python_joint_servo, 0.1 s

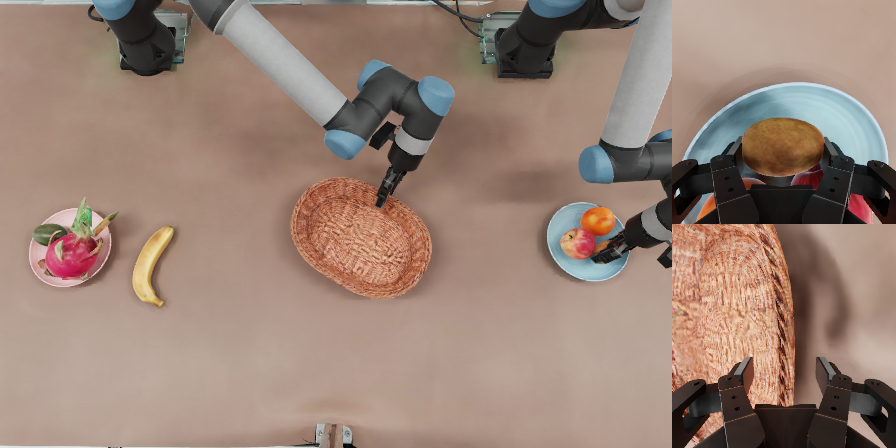R joints -124 -37 64 -119 -123 176, 447 134 64, 47 -28 -83, -72 42 -55, 55. L joints -175 -61 113 -149 -100 -35, 562 666 34, 13 -16 -98, 62 -75 21, 60. Camera 824 33 1084, -29 -1 -96, -3 100 -1
right.servo_j([-2.162, -0.646, 1.114, -2.077, -2.150, 3.068])
right.gripper.move(0.055)
left.servo_j([-3.055, -1.072, 1.980, -2.598, -1.740, -0.617])
left.gripper.move(0.060)

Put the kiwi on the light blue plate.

right.servo_j([-2.163, -0.646, 1.116, -2.078, -2.149, 3.067])
left.servo_j([-3.055, -1.069, 1.981, -2.600, -1.740, -0.616])
left.gripper.move(0.021)
